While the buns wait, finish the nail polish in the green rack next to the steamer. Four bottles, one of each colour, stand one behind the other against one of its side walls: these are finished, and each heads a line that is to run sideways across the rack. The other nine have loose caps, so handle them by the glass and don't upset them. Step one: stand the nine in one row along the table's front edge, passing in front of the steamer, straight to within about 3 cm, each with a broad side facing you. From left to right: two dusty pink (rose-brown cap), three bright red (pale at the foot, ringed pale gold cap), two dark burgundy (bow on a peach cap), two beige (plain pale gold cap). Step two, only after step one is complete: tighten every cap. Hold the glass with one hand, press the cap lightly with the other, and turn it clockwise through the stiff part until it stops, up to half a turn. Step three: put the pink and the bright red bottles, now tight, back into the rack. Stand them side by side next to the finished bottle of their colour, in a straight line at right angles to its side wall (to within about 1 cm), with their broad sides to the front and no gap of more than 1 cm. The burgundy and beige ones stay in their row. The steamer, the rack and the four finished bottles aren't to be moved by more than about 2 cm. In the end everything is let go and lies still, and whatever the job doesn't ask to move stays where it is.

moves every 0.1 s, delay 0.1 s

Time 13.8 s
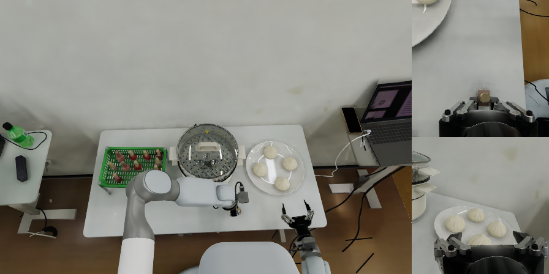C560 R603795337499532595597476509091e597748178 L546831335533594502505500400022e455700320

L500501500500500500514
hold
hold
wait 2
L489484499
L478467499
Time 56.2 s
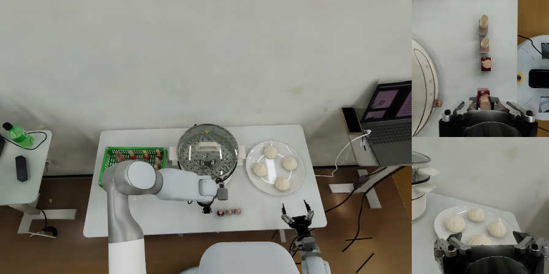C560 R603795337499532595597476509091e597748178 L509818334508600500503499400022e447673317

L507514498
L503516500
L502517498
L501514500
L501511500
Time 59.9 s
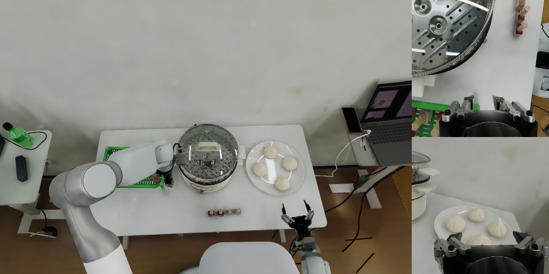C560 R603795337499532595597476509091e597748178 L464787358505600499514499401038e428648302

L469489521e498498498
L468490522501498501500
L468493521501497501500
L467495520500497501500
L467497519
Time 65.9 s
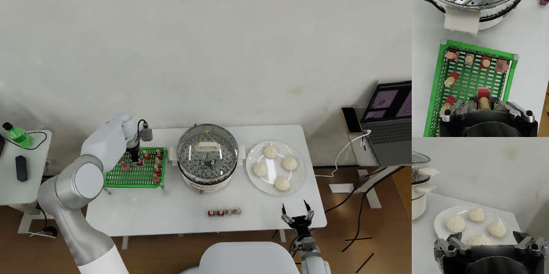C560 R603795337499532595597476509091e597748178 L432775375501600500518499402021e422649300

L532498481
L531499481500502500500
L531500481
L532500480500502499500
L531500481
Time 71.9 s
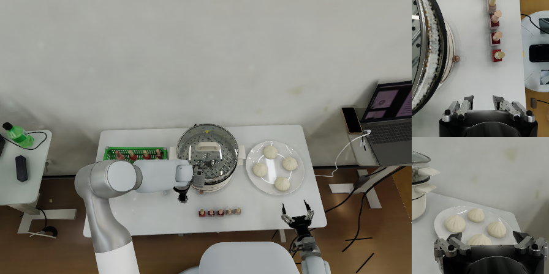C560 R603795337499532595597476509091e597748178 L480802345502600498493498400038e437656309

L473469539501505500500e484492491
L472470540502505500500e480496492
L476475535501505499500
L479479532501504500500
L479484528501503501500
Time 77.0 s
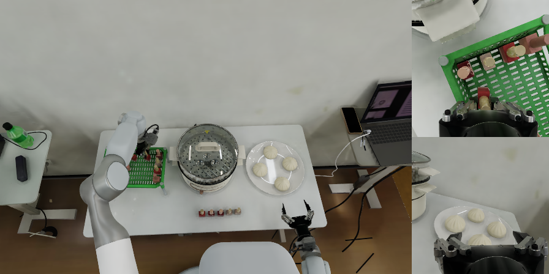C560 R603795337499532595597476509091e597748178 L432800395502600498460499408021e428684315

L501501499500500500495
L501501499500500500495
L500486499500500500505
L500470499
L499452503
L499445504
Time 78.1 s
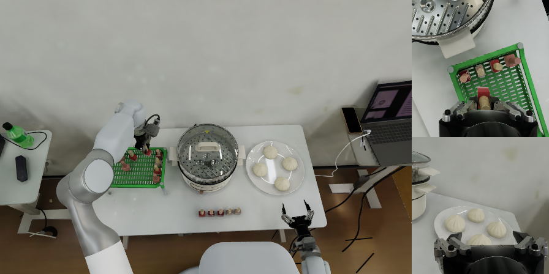C560 R603795337499532595597476509091e597748178 L439775388501600499466499406021e424662307

L523498472500497500500
L524499472500496500500
L524499472500496500500
L524500472500496500500
L524500473500496500500
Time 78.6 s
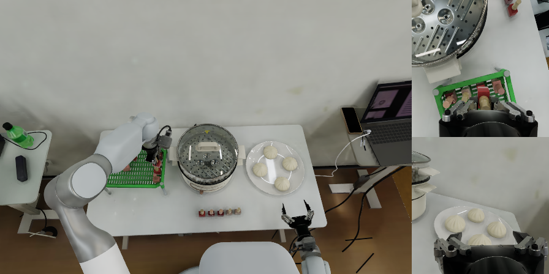C560 R603795337499532595597476509091e597748178 L451775374501600499473499404021e422654303

L524500473500497500500
L523504475500497500500
L523509475500496499500e495500498
L522512475500496500500e496502499
L521518476500496500500
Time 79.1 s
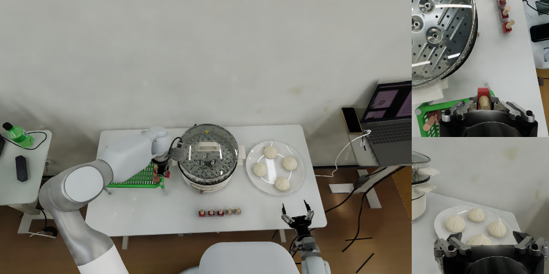C560 R603795337499532595597476509091e597748178 L463779361501600499482499402021e421651301

L520523477500497500500
L518524478500497500500
L518524479499496500500
L518526480499496499500e514506509
L517526481500496500500e517504510
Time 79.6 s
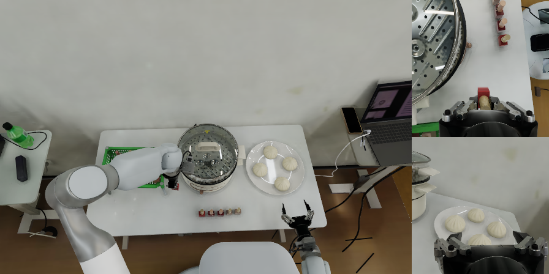C560 R603795337499532595597476509091e597748178 L472790352502600499489499401021e422655304

L513526481500497501500
L514527480499496500500
L515527480499496500500e516511511
L516526480500496500500e521508511
L515526481500497501500
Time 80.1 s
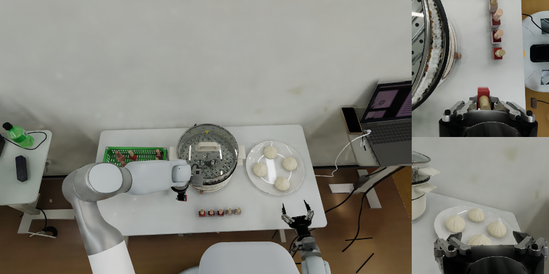C560 R603795337499532595597476509091e597748178 L480803343503600499496499400021e429661309

L513527480499497501500
L515528482500496500500
L514529483500496500500e519517510
L513527483499497500500e523513509
L506517492
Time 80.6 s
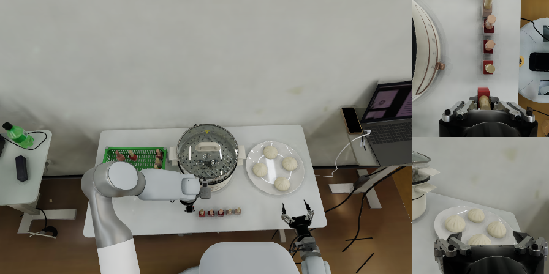C560 R603795337499532595597476509091e597748178 L488817334502600499503499400021e436669314

L501515498
L501516501
L501517499
L501514500e510507503
L501511501e510504503
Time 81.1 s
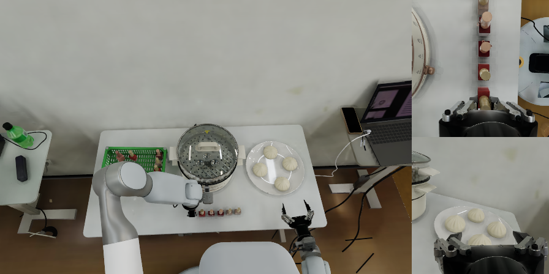C560 R603795337499532595597476509091e597748178 L489825331502600499504499400021e440675317

L499508502
L499507502
L500507502
L501508502
L500507502
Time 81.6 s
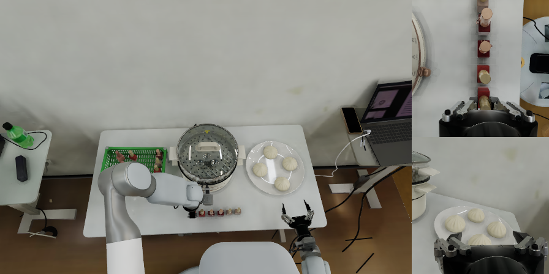C560 R603795337499532595597476509091e597748178 L490829331502600499504499400021e443677318

L500504502
L500501502
L499501502
L499501502
L499501502
L499501502
L499501502
L499501502
L499501502501500500518
L499501502501500500518
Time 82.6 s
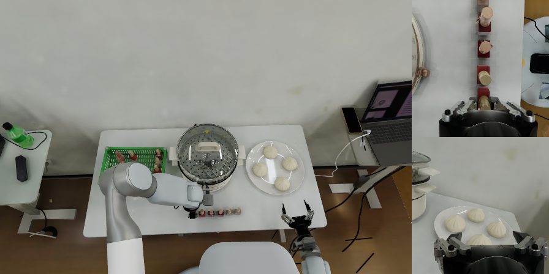C560 R603795337499532595597476509091e597748178 L490830331502600499504499400023e443678318

L499501501500500500514
hold
hold
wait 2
L490485500
L480470500
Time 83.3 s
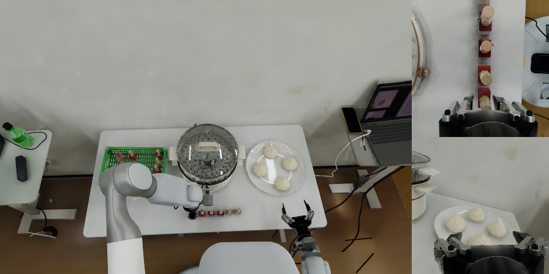C560 R603795337499532595597476509091e597748178 L489830331502600499504499400038e442677317

L474459505
L474457507
L476457515501503500500
L478458522501505500500
L479459528501506500500
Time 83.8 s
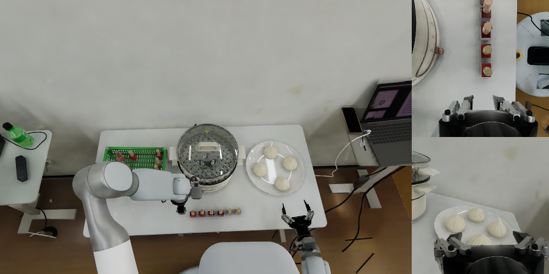C560 R603795337499532595597476509091e597748178 L477811334502600498501498400038e433660310

L479460531501505501500
L479461533501505501500
L479461534502505500500
L475465535502505500500
L472468536501505500500
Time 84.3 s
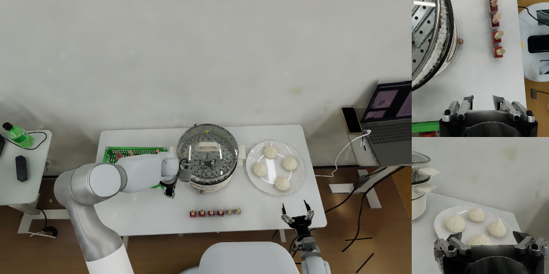C560 R603795337499532595597476509091e597748178 L467792348502600498490498401038e430648303

L472477533501504500500e486499494
L473484532502503500500e485504497
L479490524501503500500
L477494523500503500500
L473496525500504500500
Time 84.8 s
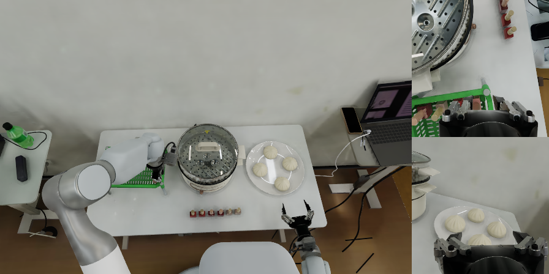C560 R603795337499532595597476509091e597748178 L454783361502600499482499402038e426647301

L473498524
L474498524501503500500
L473498524500504500500
L473498523500503501500
L474498524501503501500
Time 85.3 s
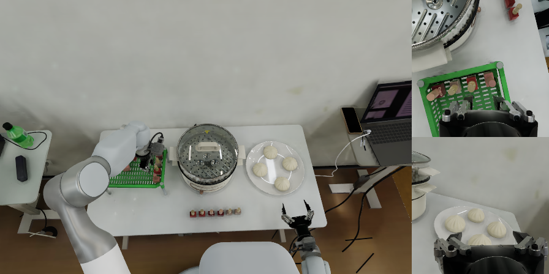C560 R603795337499532595597476509091e597748178 L441782372502600498474499403038e424652303

L473498525501503500500e493517506
L473498523500502500500e493518506
L475498524500503500500
L476498525501504500500
L476498523501503500500
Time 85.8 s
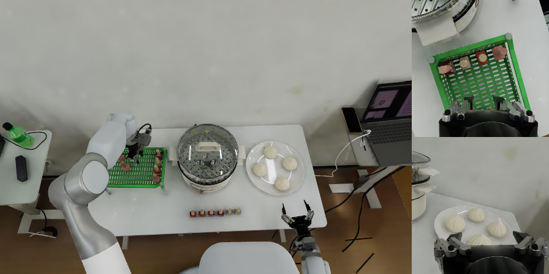C560 R603795337499532595597476509091e597748178 L428781383501600498468499405038e422660306

L486499514
L488499512
L489498511500501500500
L489498512
L493499510501501500500
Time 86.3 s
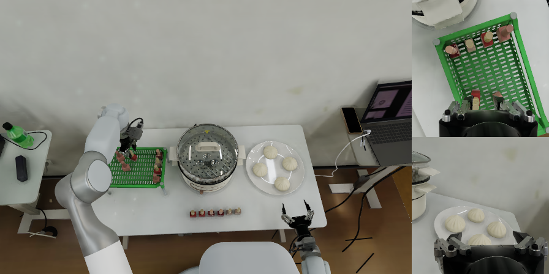C560 R603795337499532595597476509091e597748178 L419780390501600498465499406038e422666308

L495500508
L495499507500501500500
L496499506
L497499507
L497499506500501499500
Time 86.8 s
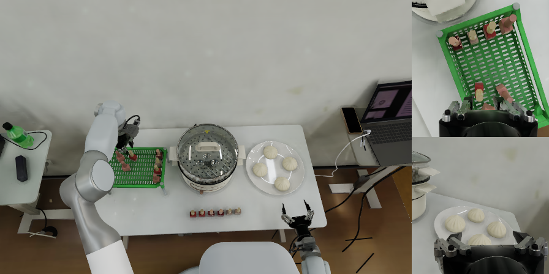C560 R603795337499532595597476509091e597748178 L416780393501600499464499407038e423670310

L497500505
L499500503
hold
L503499501
L503499500
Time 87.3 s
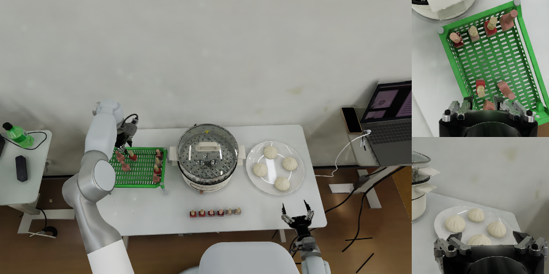C560 R603795337499532595597476509091e597748178 L414780394501600499463499407038e423672310

L503500500
hold
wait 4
L500513501
L500526501500499500500
L499534498
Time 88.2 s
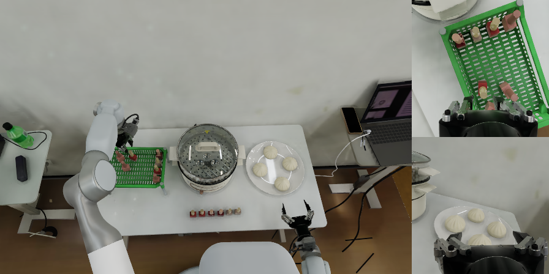C560 R603795337499532595597476509091e597748178 L415783395502600499463500407038e423673311

L498529498
L498523499500499501500
L498514499
L498511498
L497511499
